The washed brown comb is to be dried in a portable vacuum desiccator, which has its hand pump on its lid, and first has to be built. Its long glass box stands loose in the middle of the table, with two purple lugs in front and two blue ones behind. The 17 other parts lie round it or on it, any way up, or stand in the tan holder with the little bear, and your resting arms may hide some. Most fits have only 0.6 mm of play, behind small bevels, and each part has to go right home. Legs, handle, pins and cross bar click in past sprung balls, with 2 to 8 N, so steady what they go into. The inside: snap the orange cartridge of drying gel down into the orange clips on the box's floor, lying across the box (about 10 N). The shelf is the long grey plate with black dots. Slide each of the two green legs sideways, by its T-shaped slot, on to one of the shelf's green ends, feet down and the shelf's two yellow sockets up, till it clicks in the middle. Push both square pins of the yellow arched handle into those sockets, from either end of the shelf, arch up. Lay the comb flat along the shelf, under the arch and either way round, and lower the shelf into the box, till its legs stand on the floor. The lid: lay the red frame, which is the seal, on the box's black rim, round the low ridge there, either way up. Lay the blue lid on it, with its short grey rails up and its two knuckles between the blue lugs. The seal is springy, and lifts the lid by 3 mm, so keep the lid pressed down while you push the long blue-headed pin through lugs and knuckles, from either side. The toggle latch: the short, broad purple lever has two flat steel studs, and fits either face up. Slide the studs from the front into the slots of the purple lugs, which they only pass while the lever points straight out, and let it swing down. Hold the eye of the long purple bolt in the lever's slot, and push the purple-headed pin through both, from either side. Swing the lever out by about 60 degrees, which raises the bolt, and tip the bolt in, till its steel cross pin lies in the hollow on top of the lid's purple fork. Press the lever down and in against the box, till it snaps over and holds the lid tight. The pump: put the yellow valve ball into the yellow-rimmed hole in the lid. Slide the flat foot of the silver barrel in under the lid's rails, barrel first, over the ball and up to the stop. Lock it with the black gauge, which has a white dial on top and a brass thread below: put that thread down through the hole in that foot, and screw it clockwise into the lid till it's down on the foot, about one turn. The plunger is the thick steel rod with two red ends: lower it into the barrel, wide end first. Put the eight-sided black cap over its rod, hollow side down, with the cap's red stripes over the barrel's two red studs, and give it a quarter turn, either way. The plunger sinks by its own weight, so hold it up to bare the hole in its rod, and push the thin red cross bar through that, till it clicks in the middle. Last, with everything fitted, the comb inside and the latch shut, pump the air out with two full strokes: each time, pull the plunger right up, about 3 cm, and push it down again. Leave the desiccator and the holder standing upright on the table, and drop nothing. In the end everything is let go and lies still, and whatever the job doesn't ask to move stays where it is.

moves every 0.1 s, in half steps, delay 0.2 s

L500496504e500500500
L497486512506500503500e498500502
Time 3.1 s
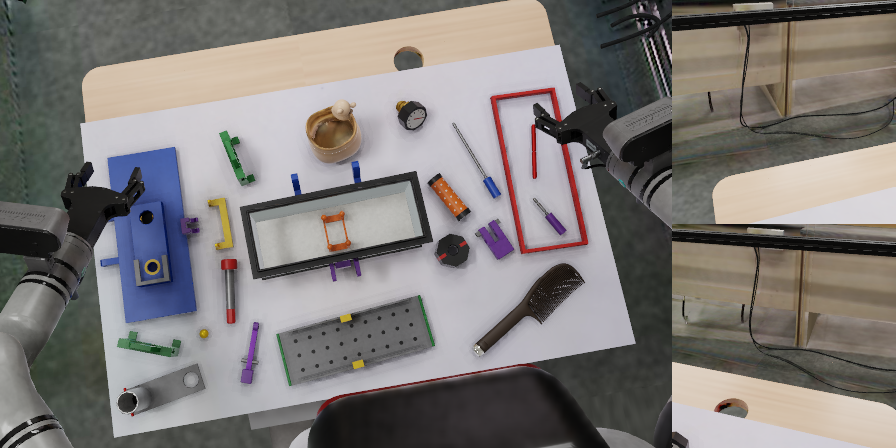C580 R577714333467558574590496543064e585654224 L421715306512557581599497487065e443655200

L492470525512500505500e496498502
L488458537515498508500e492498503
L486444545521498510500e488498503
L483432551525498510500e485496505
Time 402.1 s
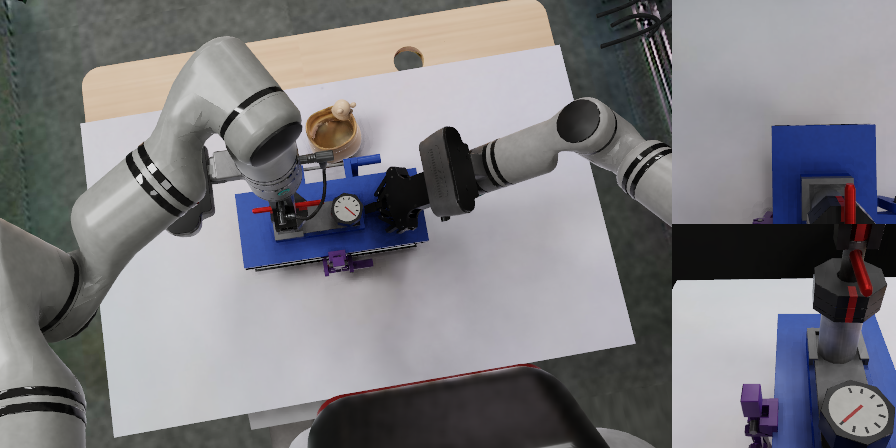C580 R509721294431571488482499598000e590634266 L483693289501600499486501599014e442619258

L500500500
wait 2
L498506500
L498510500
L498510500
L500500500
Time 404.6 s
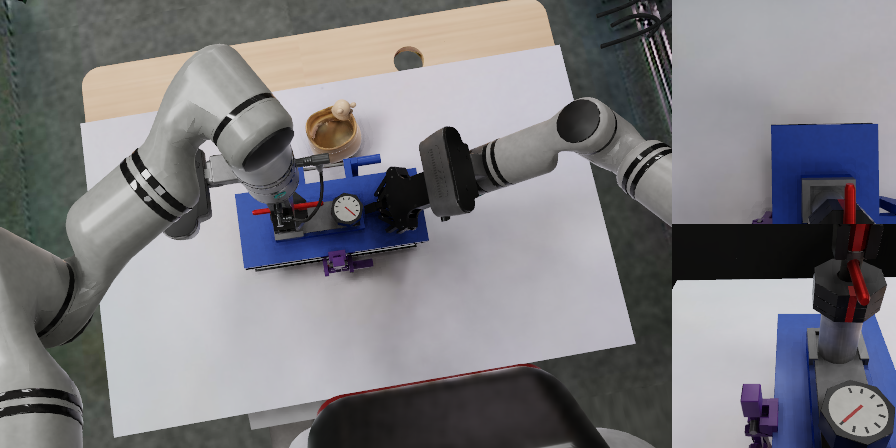C580 R509721294431571488482499598000e590634266 L483695289503600500486501599014e440620257

L498514500
L498510500
L498506498
L498506498
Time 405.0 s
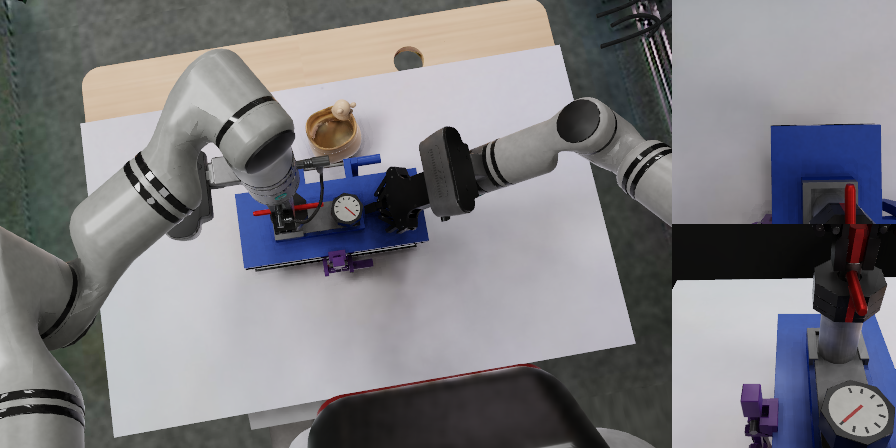C580 R509721294431571488482499598000e590634266 L483697289503600500486501599014e441621257

L500500500
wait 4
L500496500
L500492500
L498488500
L498490500
L498492500
L498490500
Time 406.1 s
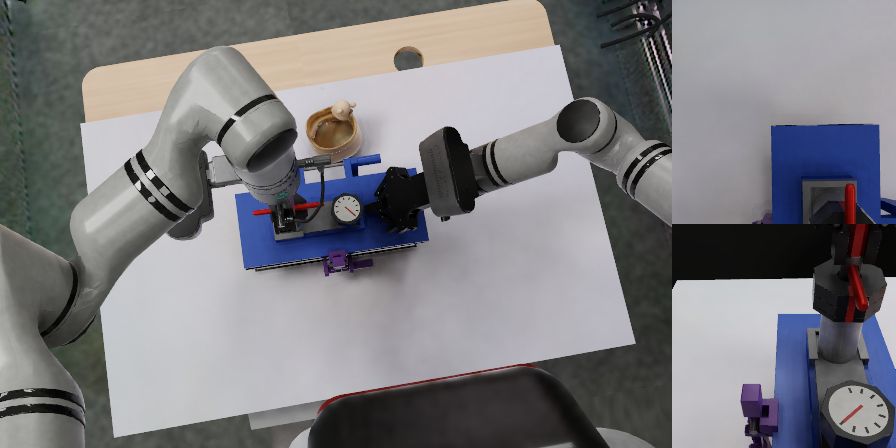C580 R509721294431571488482499598000e590634266 L483695289502600500486501599014e441620257

L498488500
L498492500
L498492500
L498488500
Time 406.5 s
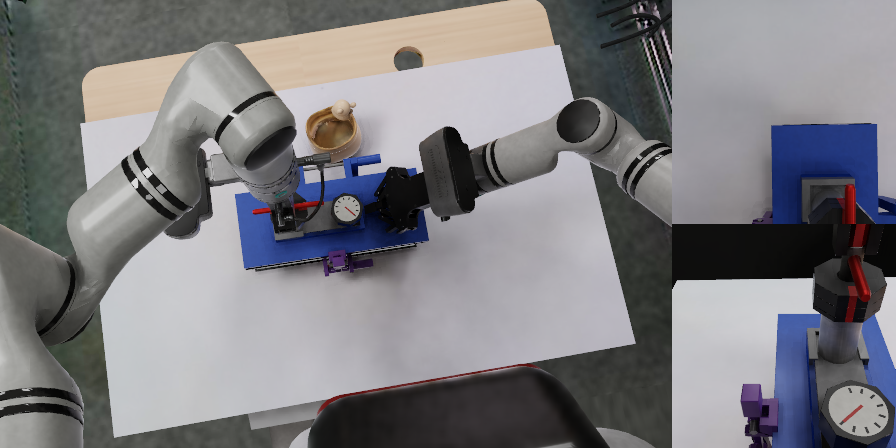C580 R509721294431571488482499598000e590634266 L483694289502600500486501599014e441620257

L498486500
L498492500
L498492500
L496488500
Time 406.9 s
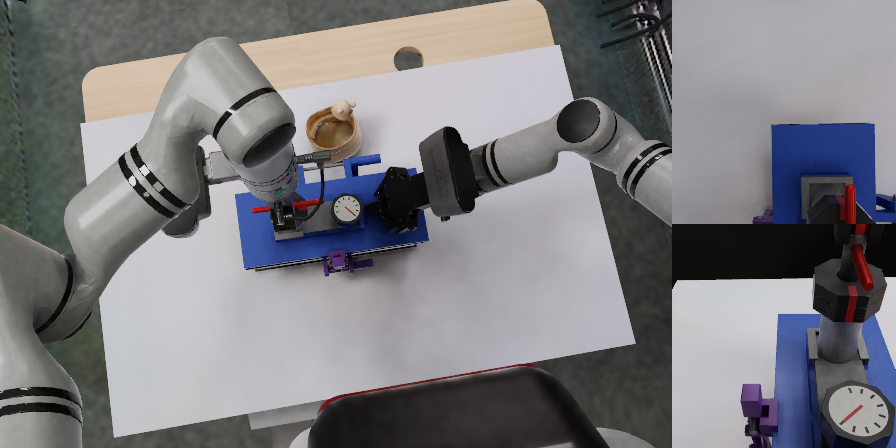C580 R509721294431571488482499598000e590634266 L483692289502600500486501599014e441619258

L496486500
L496492500
L498492500
L496490500
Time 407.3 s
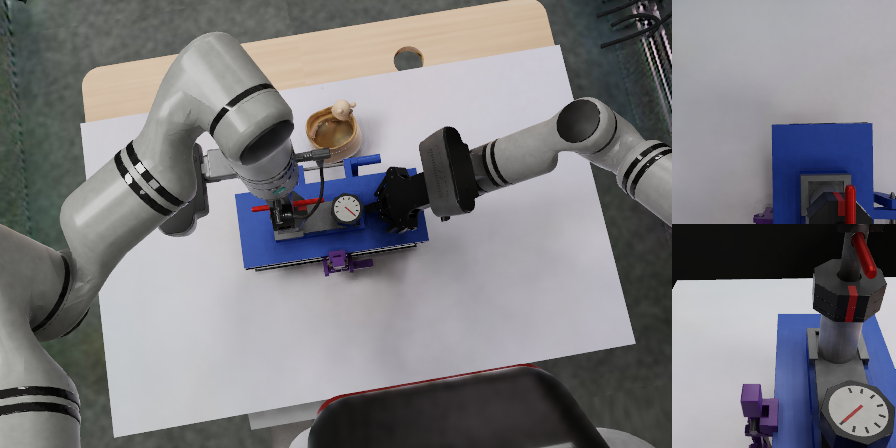C580 R509721294431571488482499598000e590634266 L483690289502600500486501599014e440618258

L496488500
L496492500
L496492498
L496490498
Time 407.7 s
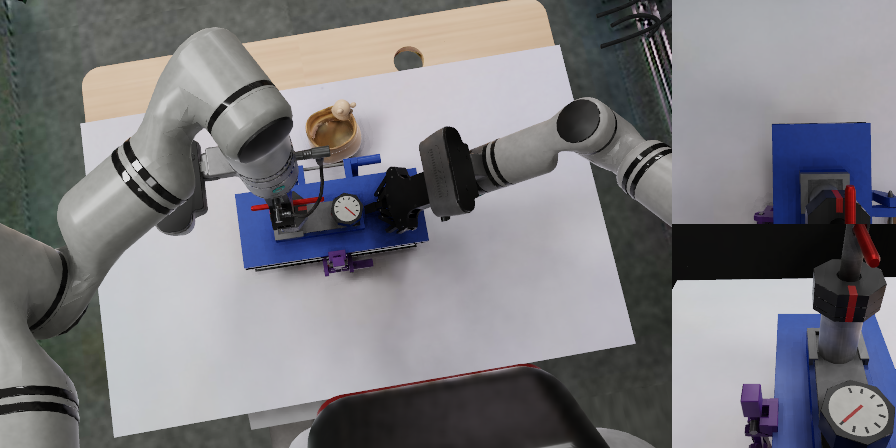C580 R509721294431571488482499598000e590634266 L483688289502600500486501599014e440617259

L496488500
L496492500
L496494500
L496494500
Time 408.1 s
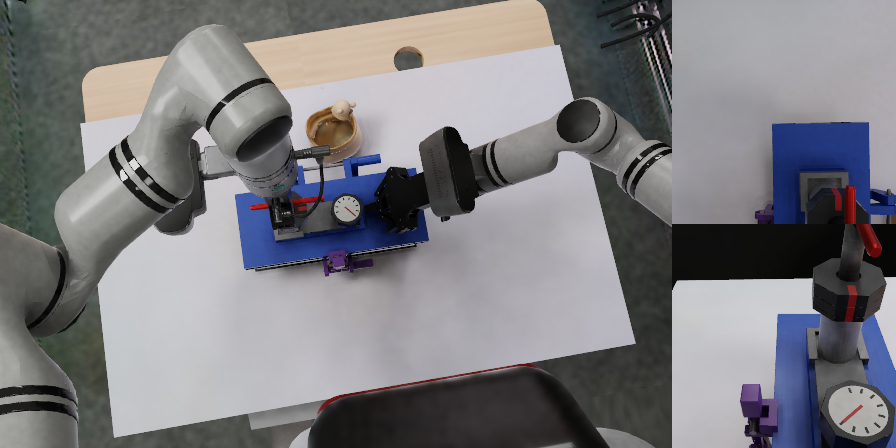C580 R509721294430571488482499598000e590634266 L483687289502600500486500599014e440617259

L496494500
L500500500
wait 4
L500506500
L500512500
L500518500
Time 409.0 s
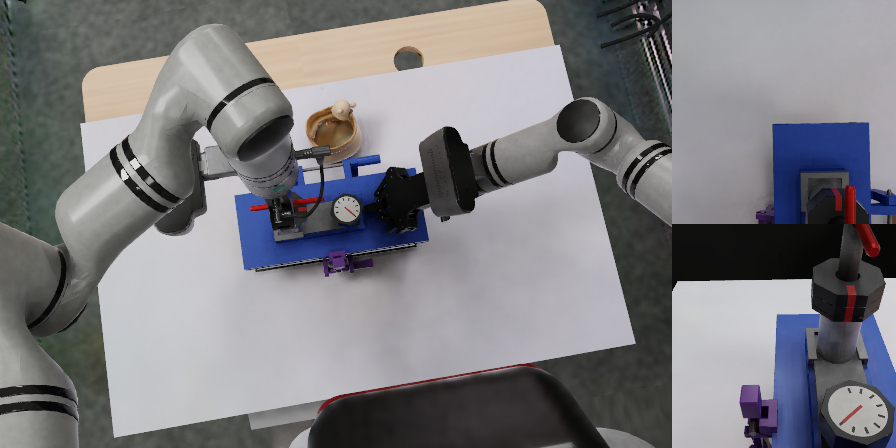C580 R509721294430571488482499598000e590634266 L483687289502600500486501599014e440617259

L500522500
L500522500
L500520500
L500520498
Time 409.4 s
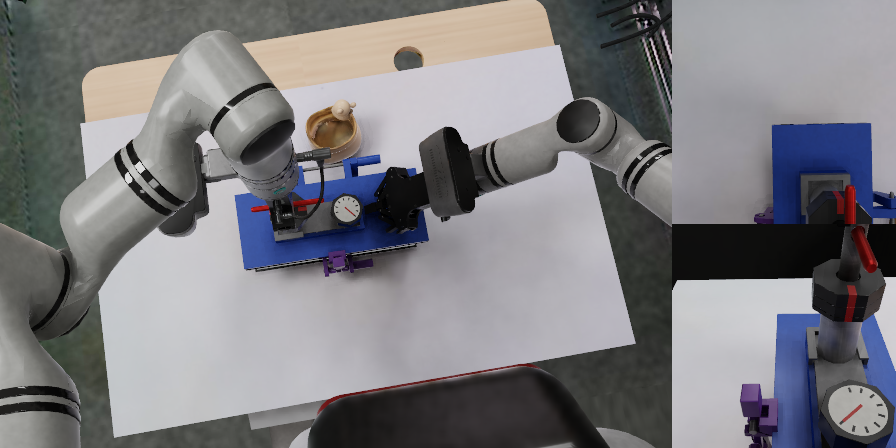C580 R509721294431571488482499598000e590634266 L483690289502600500486501599014e440618258

L500522498
L500514500
L500512500
L500514498
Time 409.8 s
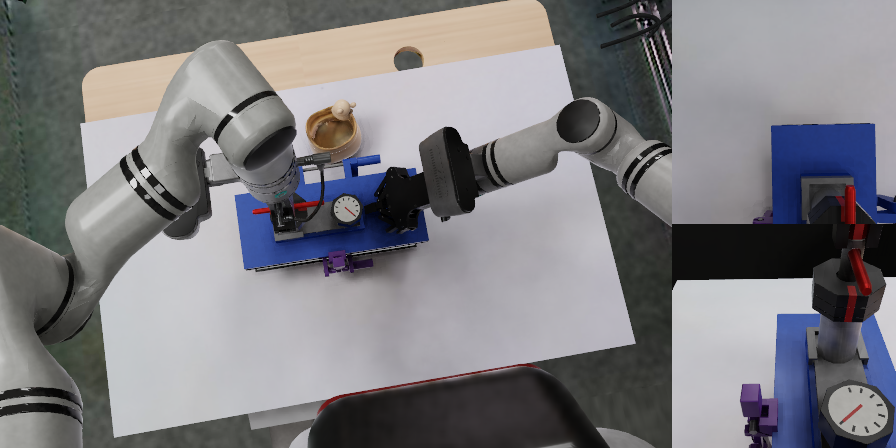C580 R509721294431571488482499598000e590634266 L483693289502600500486500599014e441619258

L500516498
L500516500
L500516500
L500516500
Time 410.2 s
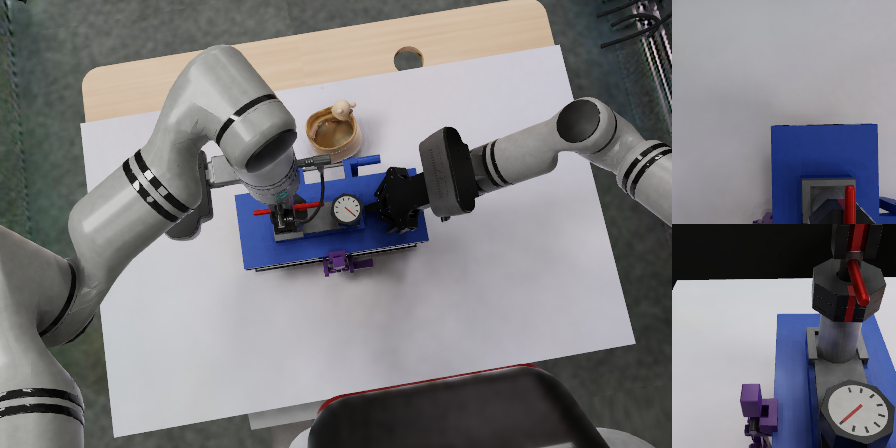C580 R509721294431571488482499598000e590634266 L483695289502600500486501599014e441620257

L500512500
L500508498
L500504500
L500504500
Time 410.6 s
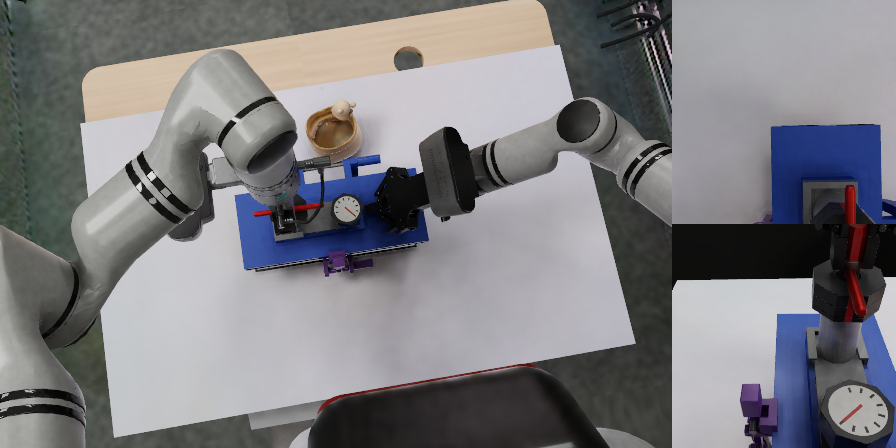C580 R509721294431571488482499598000e590633266 L483696289502600500486501599014e441621257

L500504500
L500504500
L500504500
L500504498
L500504498
R516482504 L500502500500500500514
R534466505 L500500500500500500509
R549460509 L500500498500500500506
R553460509 L496500496
R559462512 L494476497
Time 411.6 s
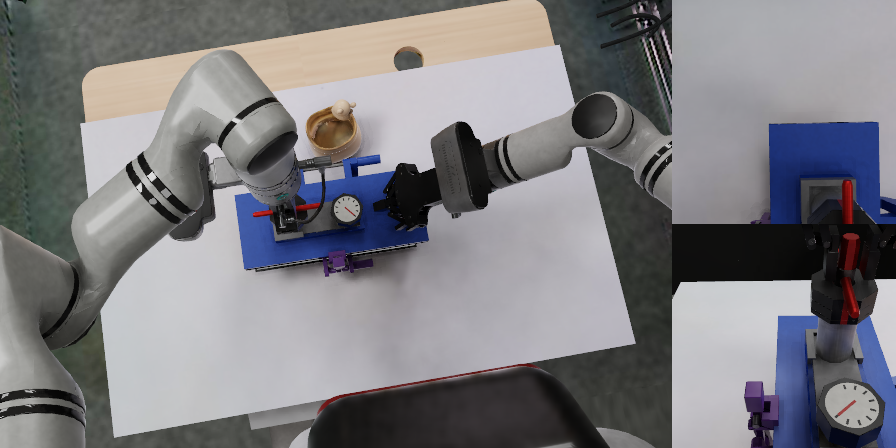C580 R513717294431571488482499598000e595631266 L484696289503600500486500599022e441621257

R563466512 L492452497
R543478508 L494460499
R544478506 L470474495
R554472507 L447476489
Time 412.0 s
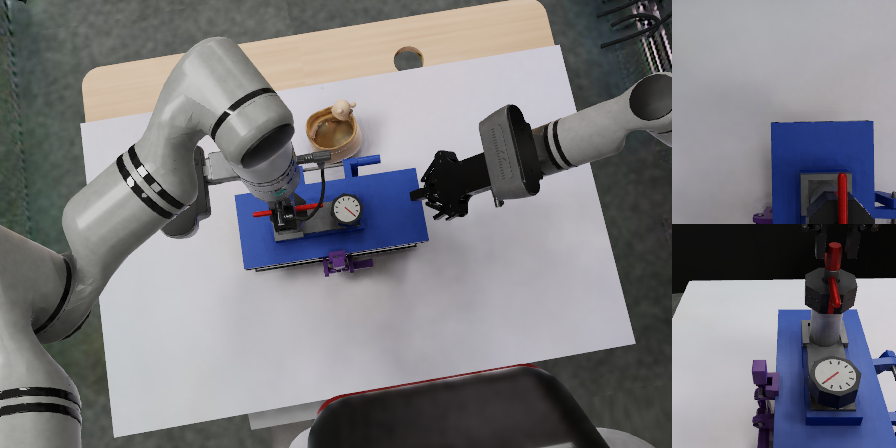C580 R525710297431571488482499598000e603626265 L483691289503600500486500599022e440619258

R543480510 L453486491
R516490504 L449496489
R498494498 L441500486
R498496498 L437504488
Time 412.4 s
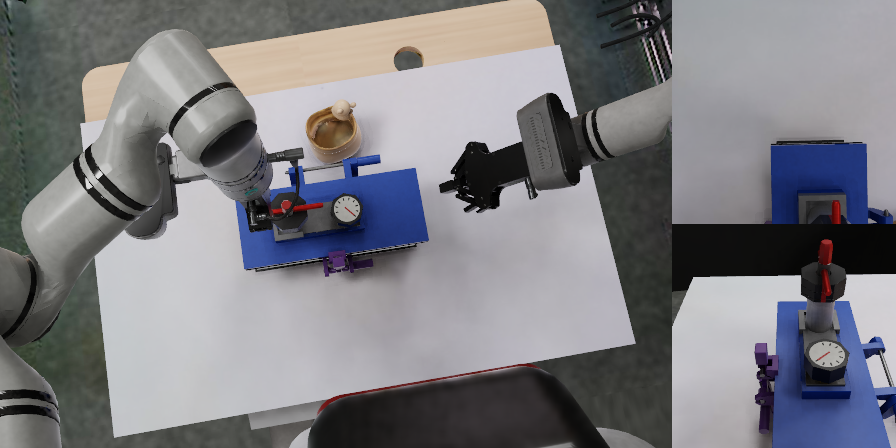C580 R533707298431571488482499598000e606623264 L476686288503600500487500599022e434617256

R498496498 L463504492
R498496500 L471502493
R496496500 L469500491
R496496500 L467502491
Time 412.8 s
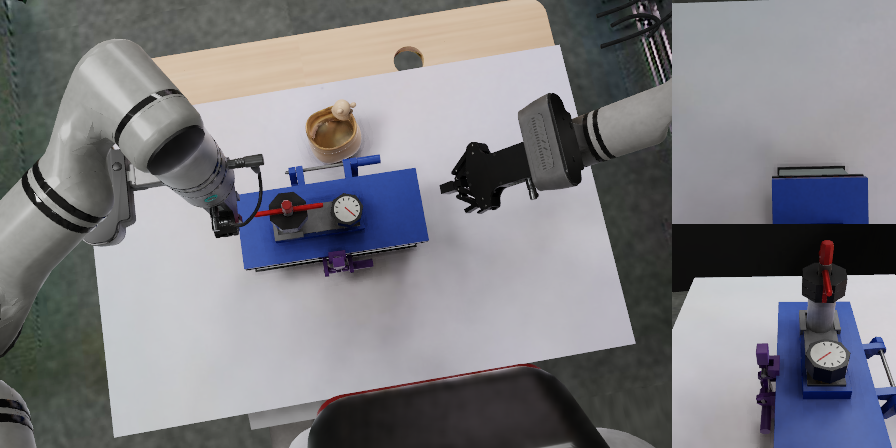C580 R533707298431571488482499598000e606623264 L467686287503600500486500599022e427617253

R496494500 L473502491
R496494500 L478502494
R496496500 L482502494
R498496500 L484502494
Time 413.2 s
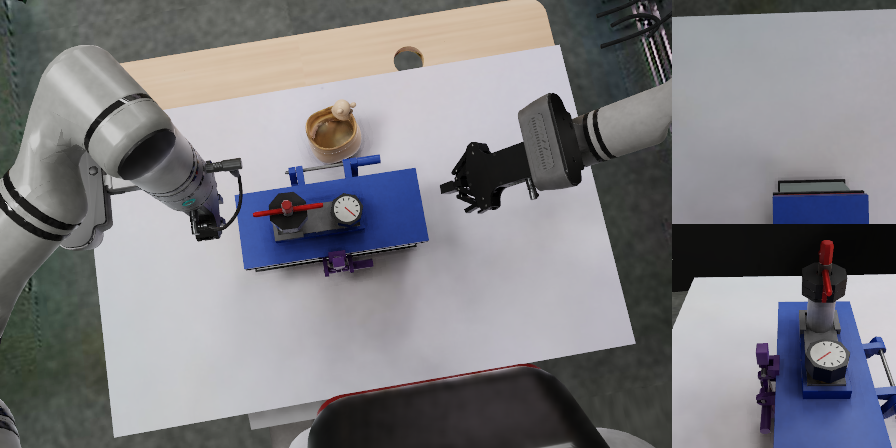C580 R533707298431571488482499598000e606623264 L462686286503600500486500599022e424617251

R496496500 L484502494
R496494500 L484500494
R496494500 L486500495
R496496500 L488502495
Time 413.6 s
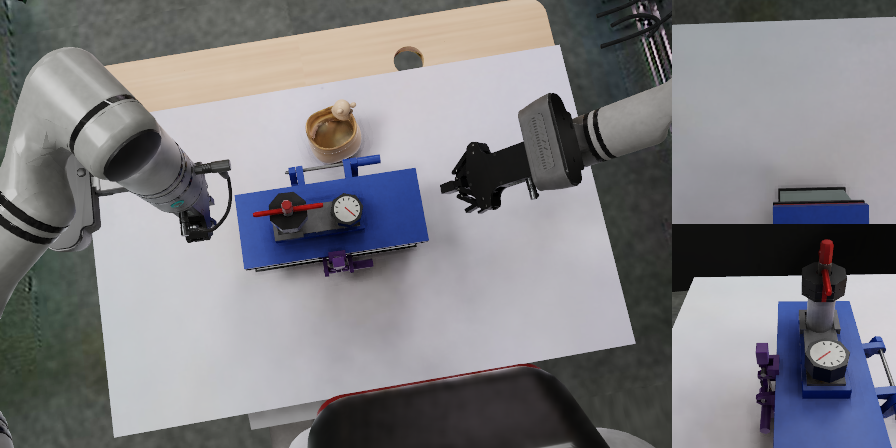C580 R533707298431571488483499598000e606623264 L460686285502600500486500599022e422617250

R496496500 L492502495
R496494500 L496502496
R496494498 L496502496
R496494498 L496502496
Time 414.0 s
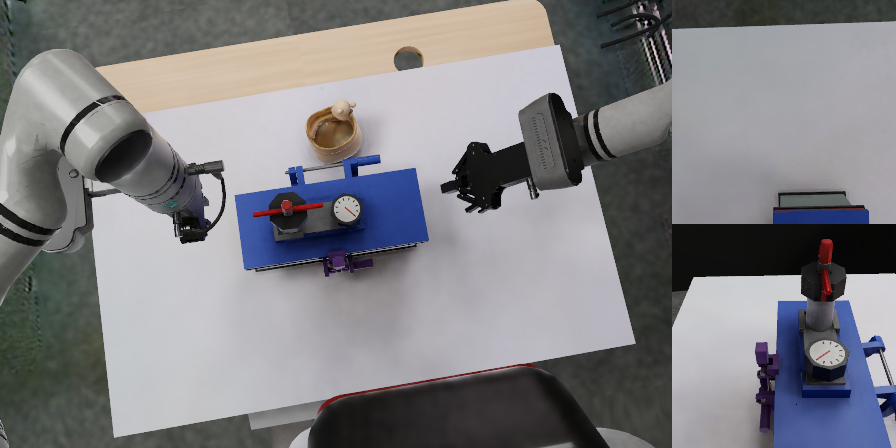C580 R534707298431572489483499598000e606623264 L459686285502600500486500599022e421617249

R496496500 L496502496
R496496500 L496500496
R496496500 L496500498
R496496500 L498502498
R496496500
R496496500
R496496500
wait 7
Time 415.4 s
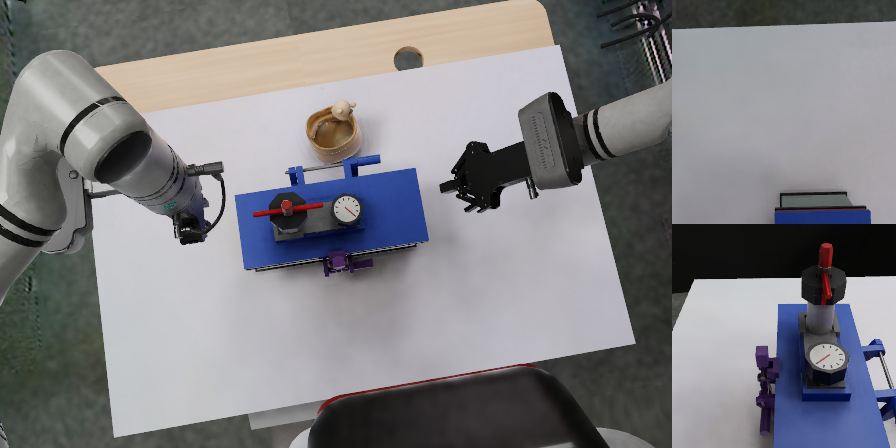C580 R533706298431571488482499598000e606623264 L458687285502600500486500599022e421617249

R500500498500500500540
R500500500500500500540
R502502500500500500531
R504502500500500500511
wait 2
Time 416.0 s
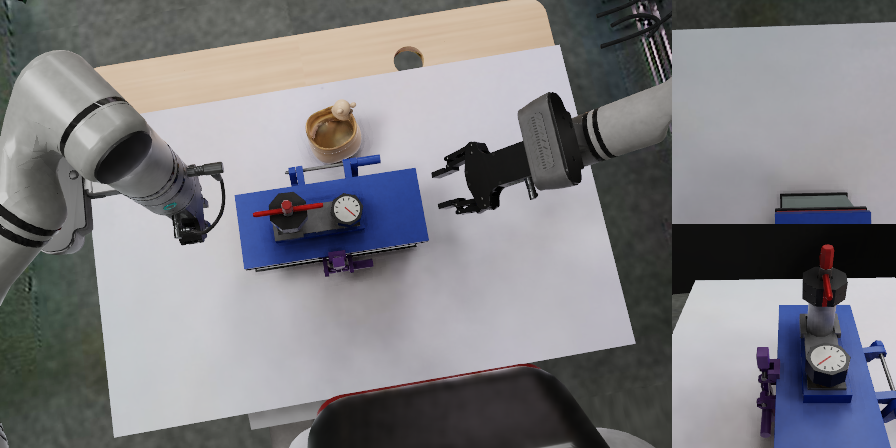C580 R533706298430571488482499598039e606623264 L458687285502600500486500599022e421617249

hold
hold
hold
hold
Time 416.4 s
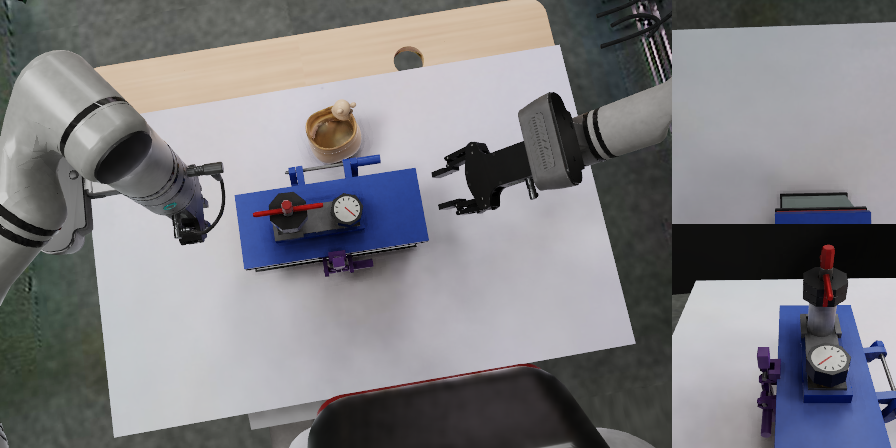C580 R533706298430571488482499598040e606623264 L458687285502600500486500599022e421617249

hold
hold
hold
hold
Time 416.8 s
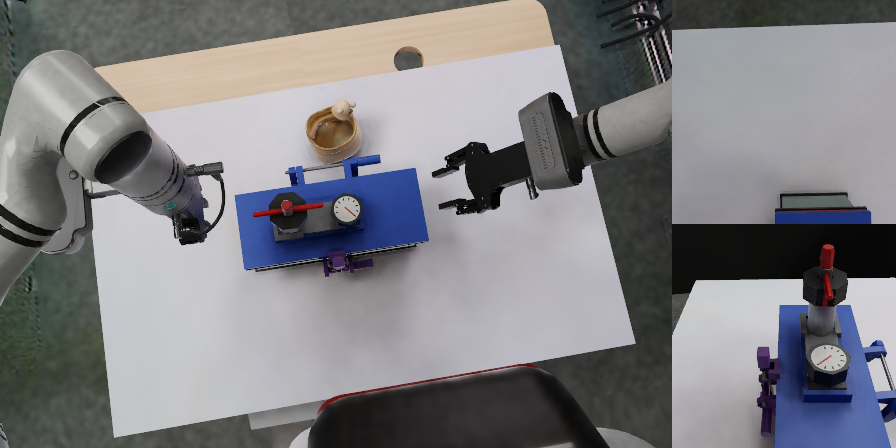C580 R533706298430571488482499598040e606623264 L458687285502600500486500599022e421617249

hold
hold
hold
hold
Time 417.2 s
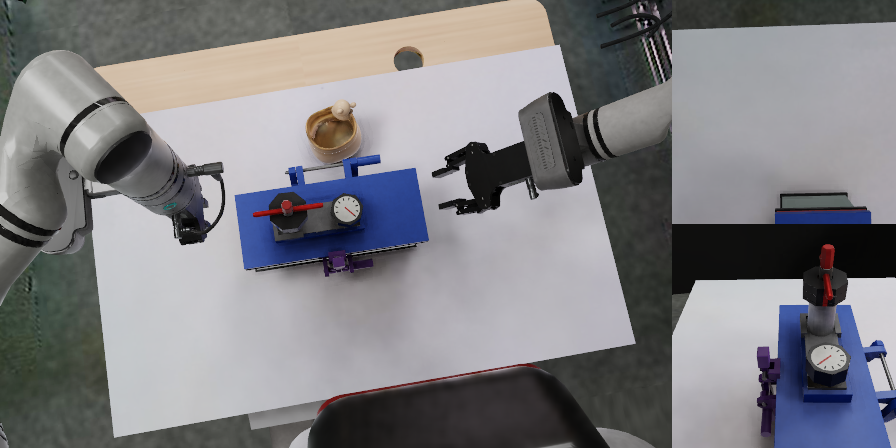C580 R533706298430571488482499598040e606623264 L458687285502600500486500599022e421617249

done
